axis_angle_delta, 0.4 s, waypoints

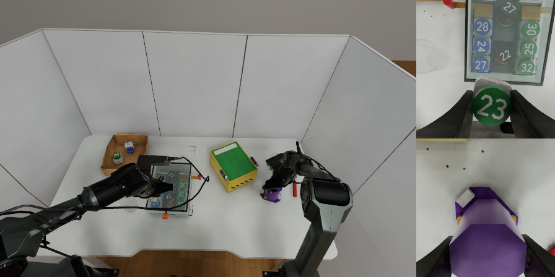R 357 -342 75, 6 4 -100, 48 -88 0, 57. L 247 137 248, 36 2 -93, 1 -100 -1, 33. Camera -103 -45 923, 65 -1 -76, 1 -100 2

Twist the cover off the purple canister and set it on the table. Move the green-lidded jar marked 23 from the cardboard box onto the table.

right position: -0.1 -0.2 3.6; rotation: -0.32 -0.95 0.04 0.6; gripper: 1.6
left position: -4.3 -7.0 -2.7; rotation: -0.06 -0.03 -1.00 7.0; gripper: 0.0
